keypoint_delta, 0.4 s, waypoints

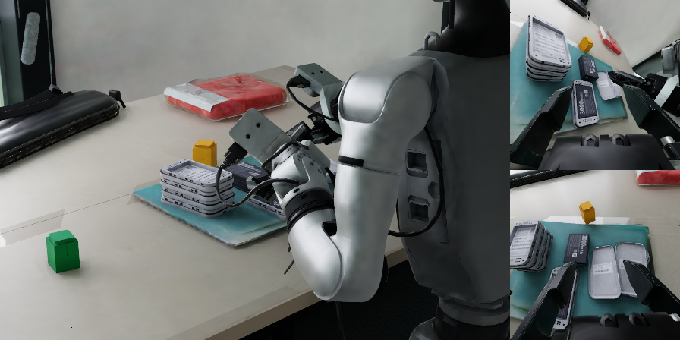R 63 478 1321, -63 63 46, 64 9 76, 69. L 25 464 1205, -24 32 92, 66 -64 39, 72. Camera 550, 0 37 93, 100 0 0

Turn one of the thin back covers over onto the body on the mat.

R476515481548546527546482532 L461499490509423493543474537
